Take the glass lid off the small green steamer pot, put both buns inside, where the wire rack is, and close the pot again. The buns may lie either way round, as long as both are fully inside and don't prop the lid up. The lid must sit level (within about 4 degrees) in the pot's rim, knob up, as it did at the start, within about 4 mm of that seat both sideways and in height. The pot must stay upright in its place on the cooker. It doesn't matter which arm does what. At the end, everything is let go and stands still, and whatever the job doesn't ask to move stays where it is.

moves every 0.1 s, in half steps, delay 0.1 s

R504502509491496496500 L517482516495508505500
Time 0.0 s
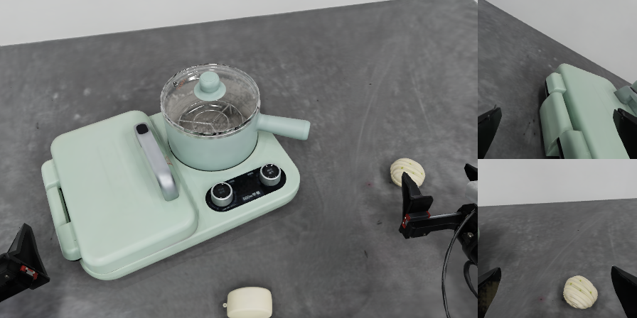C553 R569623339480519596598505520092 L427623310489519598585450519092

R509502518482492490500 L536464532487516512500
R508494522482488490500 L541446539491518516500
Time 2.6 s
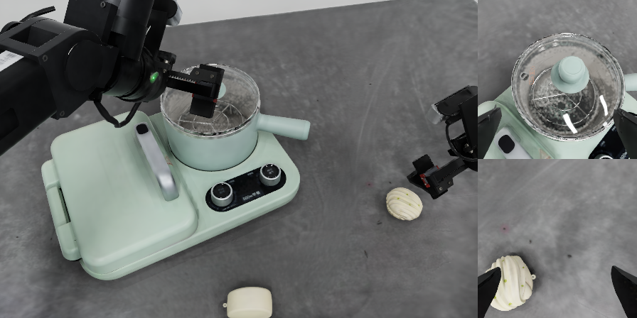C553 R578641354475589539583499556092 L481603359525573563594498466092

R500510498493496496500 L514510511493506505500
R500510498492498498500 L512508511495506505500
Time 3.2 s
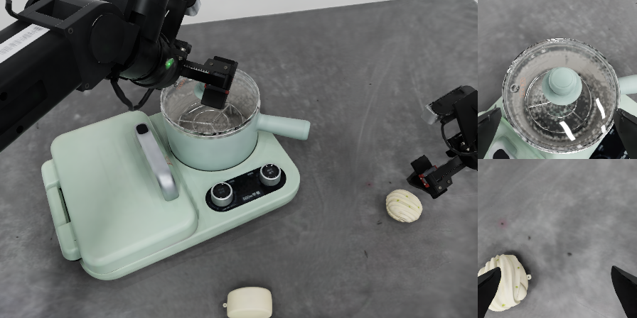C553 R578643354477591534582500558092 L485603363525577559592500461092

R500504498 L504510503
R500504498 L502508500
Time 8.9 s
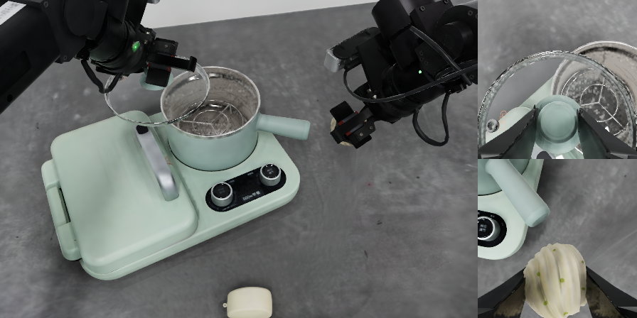C553 R536618356472590533576500565044 L469606369517580558596499473030

R460484516 L442480503506484499490
R460490516500500500490 L449480500506486499490
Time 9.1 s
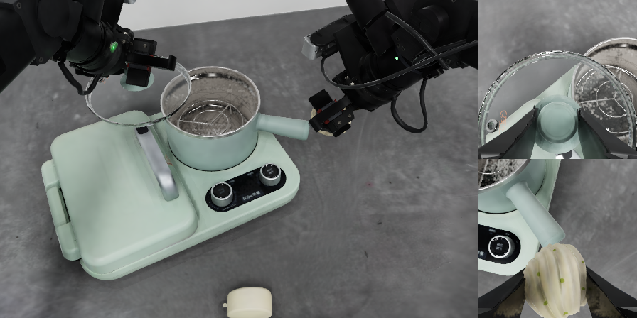C553 R532616357471590533576501565044 L463605369514580559597500478030

R447488520 L444482497506486499490
R430484525502498500490 L427482496506482499490
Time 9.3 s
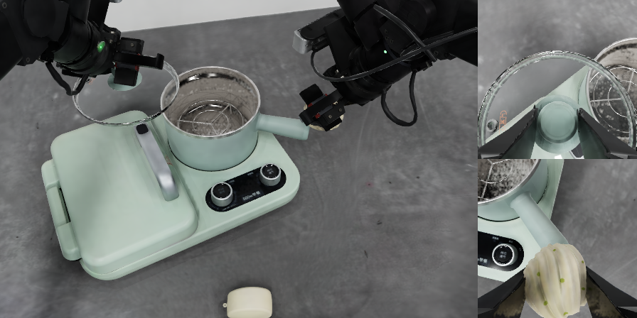C553 R526614359471590533575500566044 L458605368512580559598499481030

R456492516 L443482501508484500490
R460496516 L447482500508486500490
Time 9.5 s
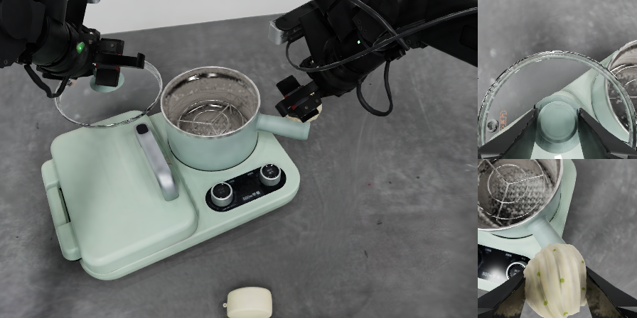C553 R521613361470589533574501567044 L452605368509580560599500486030

R449496522500500498490 L441482498506486499490
R429494527 L427480496506482499490
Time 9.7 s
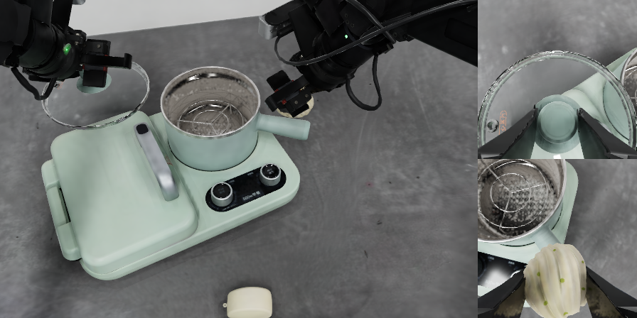C553 R517612363470589533575500566044 L448605367507579560599500489030

R456498516 L445482499506486501490
R458502518500500498490 L477484502506494501490
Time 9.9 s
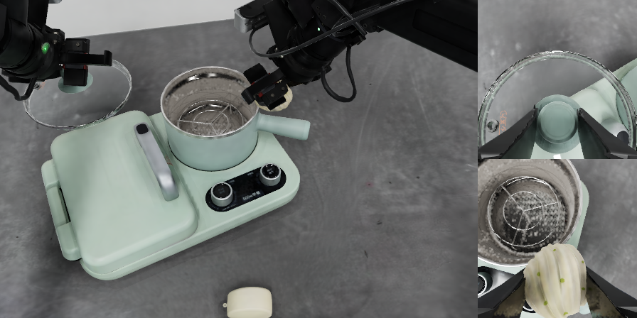C553 R509611365469589533574501568044 L439605367502579561600500497030

R446502524500498498490 L498484502
R434504525 L502484502
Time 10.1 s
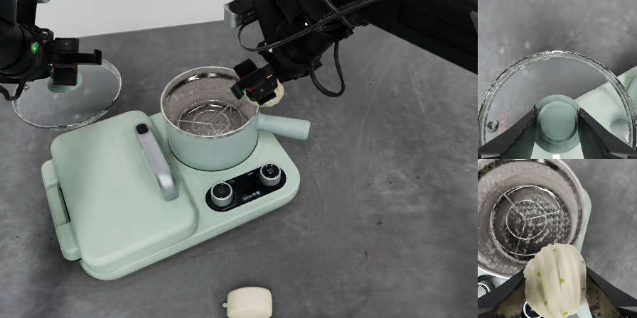C553 R507611367469589533574500568044 L439605367502579561600500497030

R456506514 L500484502506498501490
R469506514498500498490 L499484504506498501490
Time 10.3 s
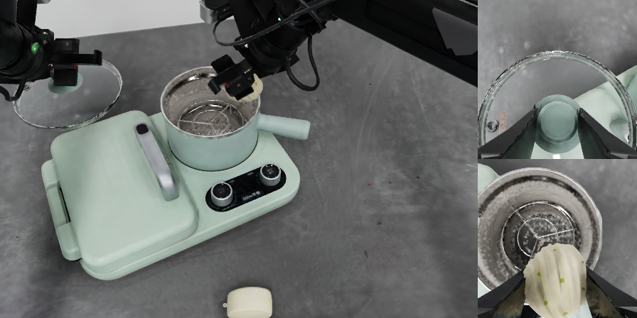C553 R499611369468589533572500569044 L439604367503579561600499496030

R470506516 L499486504
R469508514 L497492504
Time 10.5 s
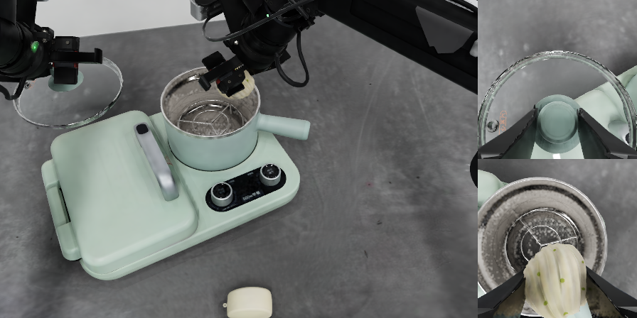C553 R497611370468589533572500569044 L439604367503579562600500496030

R474508509500500498490 L498494502
R480508508 L500494502
